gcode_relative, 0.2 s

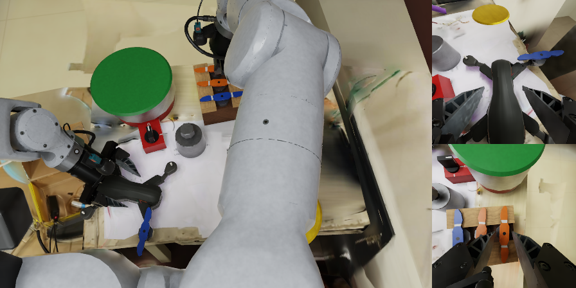R 566 -185 92, 9 28 -96, 100 -1 9, 30. L 304 37 29, -22 -55 -81, -93 37 0, 73. Camera -19 -193 876, 44 3 -90, -8 -99 -7

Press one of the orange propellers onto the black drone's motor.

T1 G91 G1 X0.0 Y-0.5 Z-0.3 A-0.1 B0.1 C0.5 S4.2
T2 G91 G1 X0.4 Y0.1 Z-5.8 A0.0 B0.0 C0.0 S70.7
